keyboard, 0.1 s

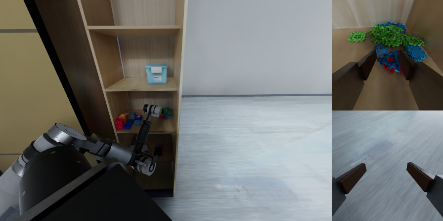R 779 794 118, 49 66 56, 76 0 -66, 74. L -77 528 923, 22 58 78, 97 -8 -21, 37. Base. Head 40 29. Camera 584, 0 48 88, 100 1 0

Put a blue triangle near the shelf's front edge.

L> a7 r1 s12 i1 q2 x12
